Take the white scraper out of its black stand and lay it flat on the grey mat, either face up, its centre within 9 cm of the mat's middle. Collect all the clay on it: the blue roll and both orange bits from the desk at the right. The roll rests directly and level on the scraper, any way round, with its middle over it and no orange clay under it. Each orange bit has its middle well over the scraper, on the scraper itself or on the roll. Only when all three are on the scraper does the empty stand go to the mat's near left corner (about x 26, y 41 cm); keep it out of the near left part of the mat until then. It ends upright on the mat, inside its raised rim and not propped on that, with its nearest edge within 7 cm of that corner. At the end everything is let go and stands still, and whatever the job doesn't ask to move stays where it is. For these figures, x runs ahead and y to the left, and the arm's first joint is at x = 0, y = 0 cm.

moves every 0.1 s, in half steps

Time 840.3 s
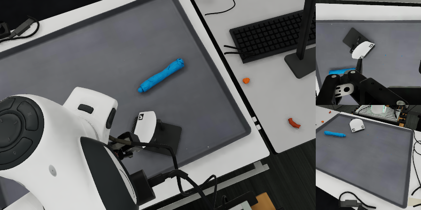C570 R477657275511599507409513460088e537602172

R501520516501504504460
R501538531499506510460
R504576562497514521460
R505606585496520531463
R509628599492528543472
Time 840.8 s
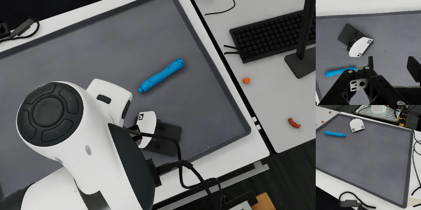C570 R478667283502600507406504467053e536600174

R512638602492534553481
R522638596492538560491
R531636587491540563500
R546632575492540565500
R558632567493542566500
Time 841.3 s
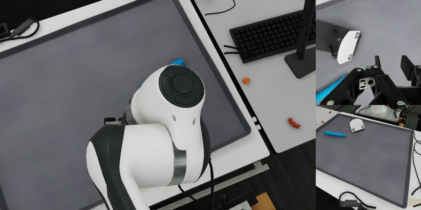C570 R483693300465593505407465492039e536594187

R573632557495540563500
R582634549495538558500
R585630543497530547500
R587626542498526537500
R574604538498518523500
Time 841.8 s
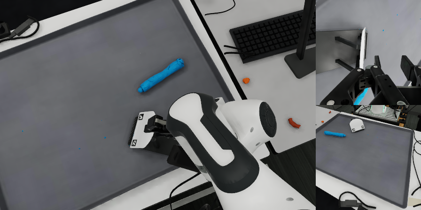C570 R497716306435575514427433514039e541590207

R563582538499512513500
R538548533
R517522527
R504506521
R498498516
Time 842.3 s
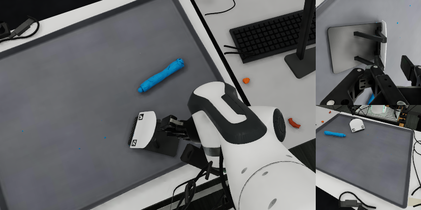C570 R504725309434573515429432518039e536588222

R496494512
R497494509
R498494508
R501496504
hold
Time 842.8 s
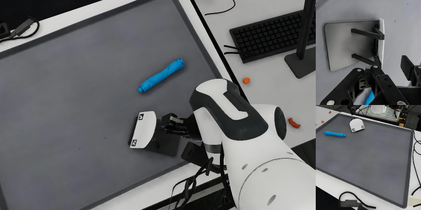C570 R504724310433572516430431517039e536588223

hold
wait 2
R487518502
R476534504
R466552506
R459564507
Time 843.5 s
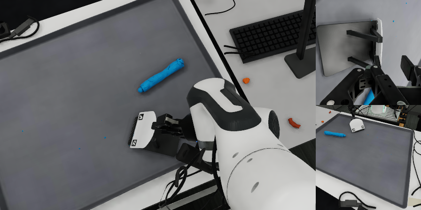C570 R499727311431570518432429517039e532588227

R466562510498498494500
R475556509497498492500
R483544506498498494500
R486532504
R492520503
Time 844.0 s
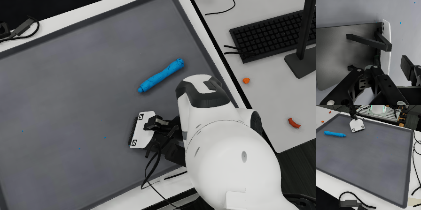C570 R494735313432572517430430516039e522590238

R496512501
R499506498
R498504497
R498502497
R497502495
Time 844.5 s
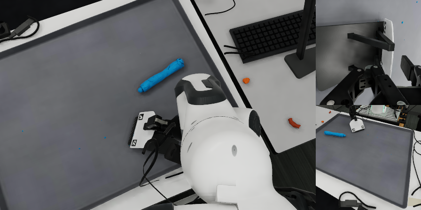C570 R494736313433572517430431516039e520590240

R498502497497500499460
R499502496497500499460
R503502498497502499463
R503500498497502499472
R504500499497502499481
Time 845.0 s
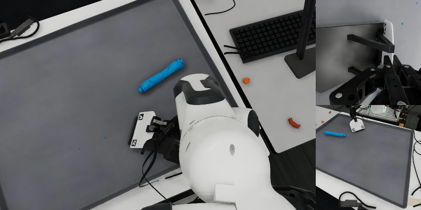C570 R494736313433572516430431516006e520590240

R502500499498502501490
hold
hold
hold
hold
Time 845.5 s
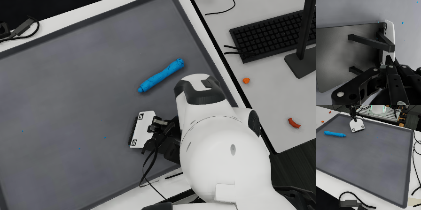C570 R494736313433572516430431517003e520590239

R499472498
R499446498
R476414525
R451386553
R415398589507502503496
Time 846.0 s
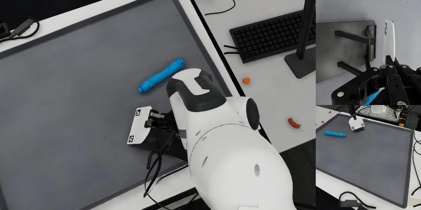C570 R490727316433573514430431518003e524589235

R394424612507502500496
R383472624
R380512631
R403562611500500493496
R424594592497498492496
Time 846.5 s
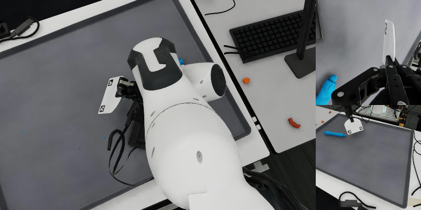C570 R470720335431571517432429517003e514591240

R459604562498498494496
R484598541501496494496
R497574528503496498496
R503550522504496499496
R501528521507496500496
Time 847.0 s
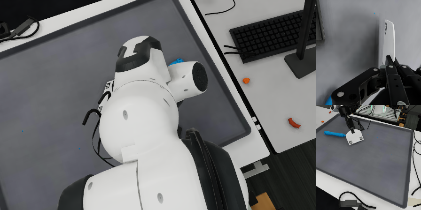C570 R466736340434573514429432520003e499599253

R499516517508496502496
R497506514508498502496
R496500512507498503496
R498500511506496501496
R498500508506496501496
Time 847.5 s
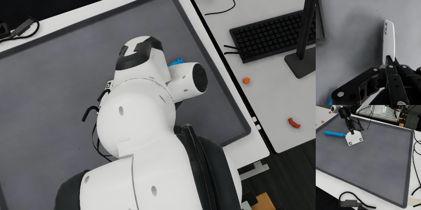C570 R466738341433573515430432520003e498600255

R498498508506496501496
R498498508507496500496
R500502507506498501540
R503508505506498501540
R506512501503498501540
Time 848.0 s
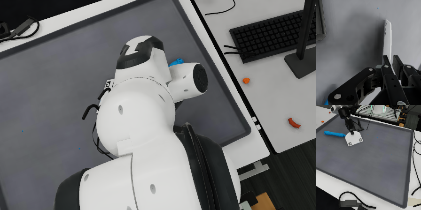C570 R467738342433572516430431517018e497601256

R507516500500500500540
R507518500500500500539
R507518500500500500530
R512520500502500499522
R513520498502500499513
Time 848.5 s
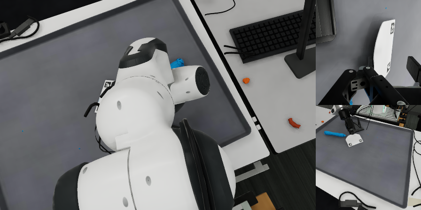C570 R468741341433573516429431517059e496602258

R519514497500500500505
R523508495
R529502493
R532498491
R525498491
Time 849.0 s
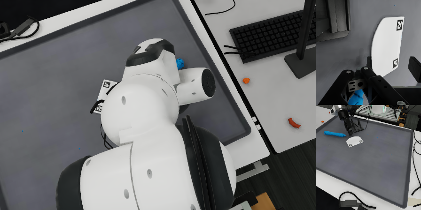C570 R472743342433572517430431518061e497603259

R518498488
R510498486
R506498484
R506498484
R506498487
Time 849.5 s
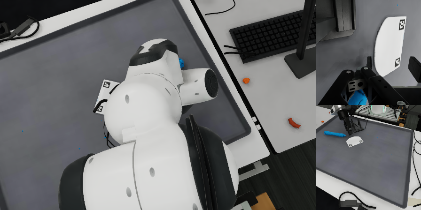C570 R474744341433572516430431518061e498603260

R503496491
R501494494
R498492497
R496492498
R496492498
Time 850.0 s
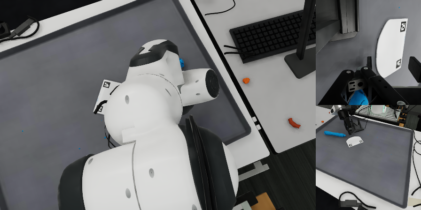C570 R474744340433573516429431517061e497603259

R499494498
R500496500
hold
hold
hold
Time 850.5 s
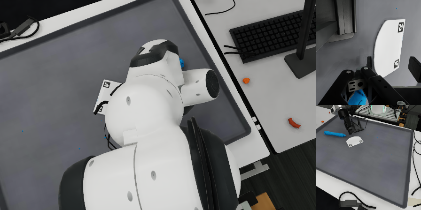C570 R474743340433572516430431517061e498602258

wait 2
R504474502
R505446504
R530422524490518480500
R553404542480534465500
R563418552472548454500
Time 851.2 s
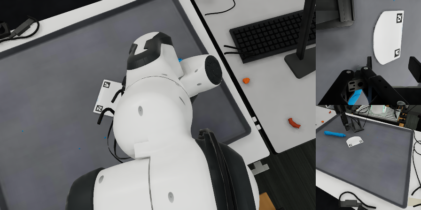C570 R481734343443581515423441526061e502598253

R560438556471554448500
R561468558470556446500
R565492563467558442500
R576504572468558440500
R585512583467556438500
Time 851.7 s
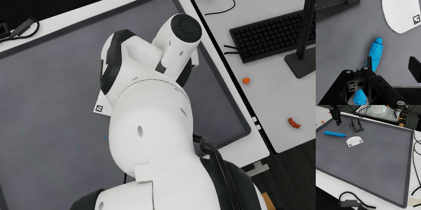C570 R493726351477597510424476560061e501596248

R581518581472546446500
R575520578476536456500
R550520558485524469500
R526518540489514479500
R512516526494508487500
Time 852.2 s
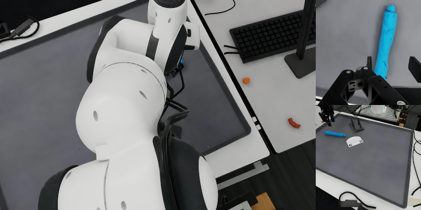C570 R503727360497600502433496574061e491603255

R504512517495504492500
R500508512496504493500
R499506510495502496500
R499506510
R500506507
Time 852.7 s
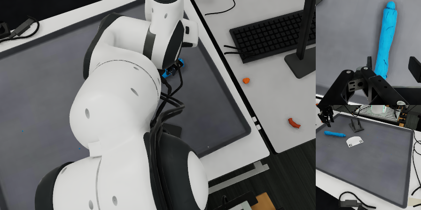C570 R504728361499600500434500575061e489605257

R499506506
R498504501
R496502501
R494500499
R494498499
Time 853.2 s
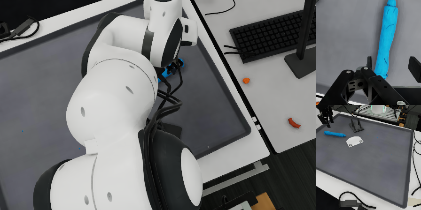C570 R504729362501600499434501575061e488607258

R496498498
R496498498
R496498498
R496498498
R496496498
R496496498
R496522501501506502500
R494548502501510502500
R497580502501512502500
R504604507503512498500
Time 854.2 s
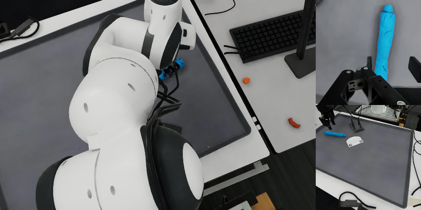C570 R502734361497600499437499578061e488608260

R512606507503508493500
R516600506503504493500
R515578509503502493500
R515558512504500495500
R514536515504498495500
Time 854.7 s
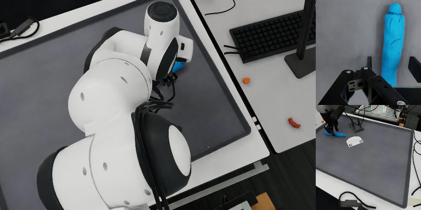C570 R502747360498600498441501580061e485614266

R513522516504496495500
R513514516505496497500
R511512514505496497500
R512514511505496497500
R514514510504496495500
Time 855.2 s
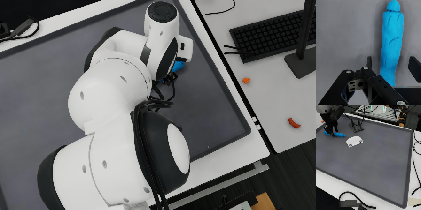C570 R502748361498600499440500580061e485615266

R512514507502496496460
R509512503502498496460
R505506504501498497460
R502500503502500499460
R499496503500500500460
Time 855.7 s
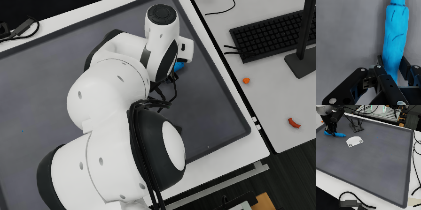C570 R503750362500600500439500579027e484617267

R498496501500500500468
R499496498500500500476
R499496498500500500479
R499496498500500500479
R499496498500500500479
R499496498
R499496498
R499496498
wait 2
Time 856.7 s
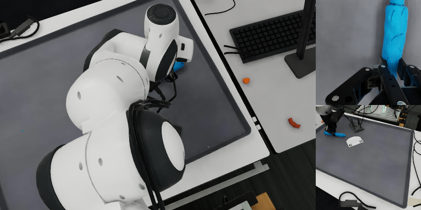C570 R503750362500600500439500579021e484617267

hold
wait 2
R499474496
R496450493
R455430472498482501490
R414418444497466502490
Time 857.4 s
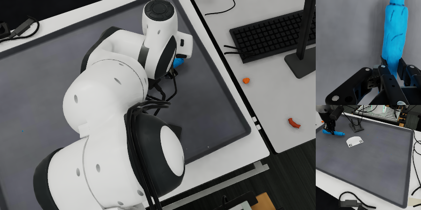C570 R502744363502600501436500577021e483614264

R382434421497446502490
R370454406496432505490
R373478399495424503490
R380492404498422504490
R394510418499434503490
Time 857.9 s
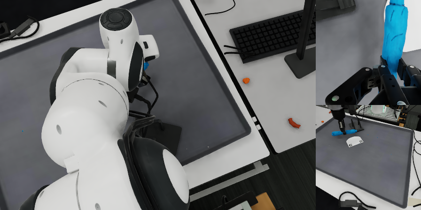C570 R477739349501600499410501544021e484606253

R407520430502446503490
R441532453503462501490
R472540471503476501490
R494538487503486501490
R506536498503492501490
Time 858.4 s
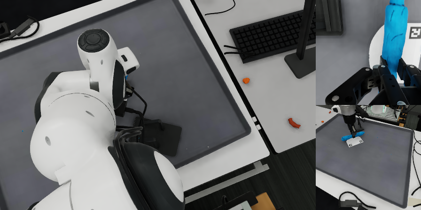C570 R467744341501600499403501525021e482605250

R506532506
R504528507
R500522507
R499516506
R497510507
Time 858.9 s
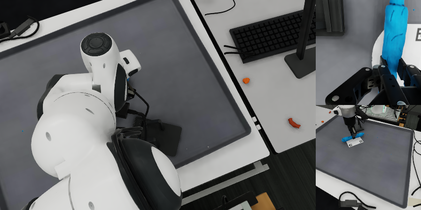C570 R468747341501600499403501524021e482606252

R497508507
R497508507
R497508507
R499508506
R501506504
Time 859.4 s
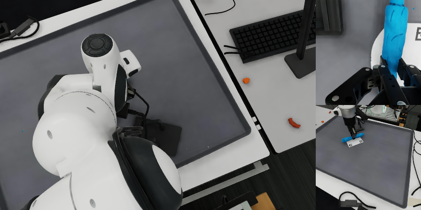C570 R468748341500600500403500524021e482607253

R499504503500500500525
R499502503500500500525
R497500502500500500525
R497498502500500500517
R498500501500500500509
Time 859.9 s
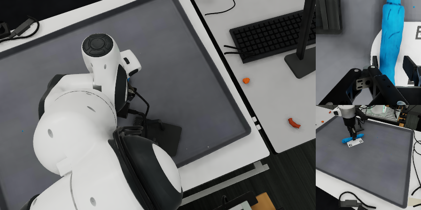C570 R467748342500600501403500524046e482607253

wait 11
R500474500
R500448500
R536422493
R572402482
R620412468496504501522
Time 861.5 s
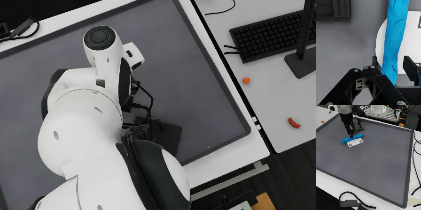C570 R473741345501600502403501522047e486604251

R650434452495504503522
R667460442493504504519
R669478438493500504510
R668486443
R664492448
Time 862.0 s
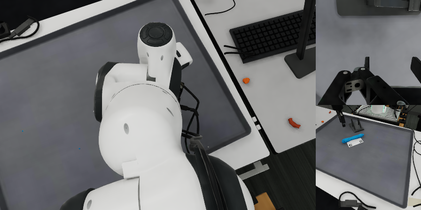C570 R505736339502600499403502526068e501596248

R663494454502500503500
R661494458505504504500
R659496459508510502500
R660496460508514502500
R659496461509520499500
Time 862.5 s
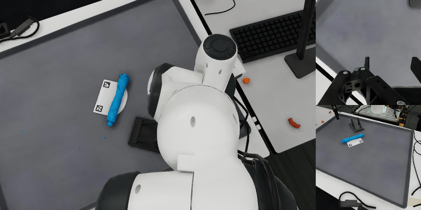C570 R538737334503600501405502533068e511594249

R658496464511524498500
R657498467512530497500
R658500469515532497500
R660502470514534496500
R665506471513536494500
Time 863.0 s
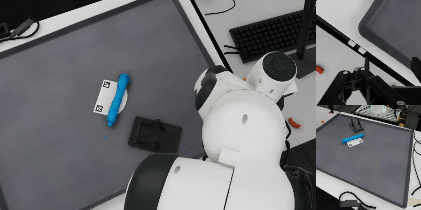C570 R570736328505600508414501552068e519594251

R667510475510532493500
R669514481509530492500
R663518487507524493500
R658522490505520492500
R627526497503514493500
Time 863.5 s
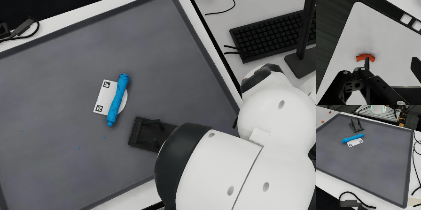C570 R600738322510599512426499567068e526598258

R598528501501510494500
R555522507
R526514511
R509506511
R502502511
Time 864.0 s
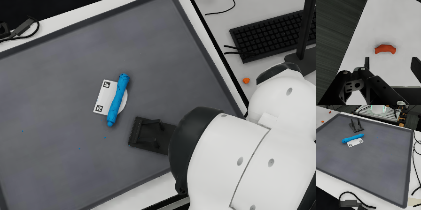C570 R609741322512599512428500569068e530603264

R503498508
R503498505
R504498502
hold
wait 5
R502518499
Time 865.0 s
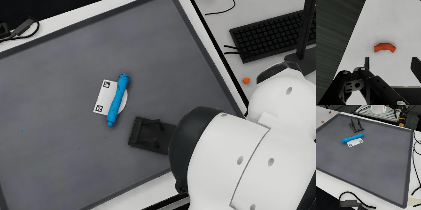C570 R609741323512599512428500569068e530603265

R502536496500498500500
R505552497
R508560497
R511556502
R512546504
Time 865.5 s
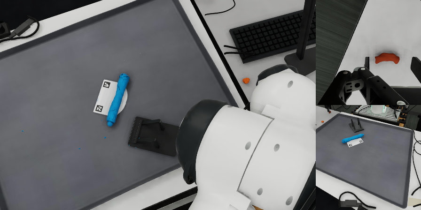C570 R609750322511599512427499569068e533607269

R512534507
R510524508
R509512506
R505504504
R504500502
